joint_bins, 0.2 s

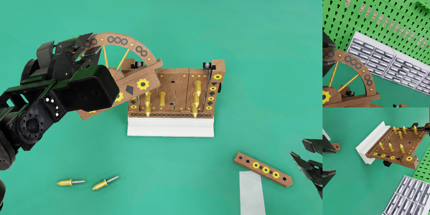R joints -30 -83 59 -133 -61 21 -13, 423 -204 185, 68 45 -58, 65 -73 21, 27. L joints -39 65 -48 -134 16 47 -1, 548 180 335, 89 -34 -30, -43 -38 -82, 20. Camera 140 55 832, 50 0 -86, 1 -100 0

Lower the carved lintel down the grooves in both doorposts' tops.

128 128 128 128 128 128 128 69 117 121 113 128 106 128 123 0
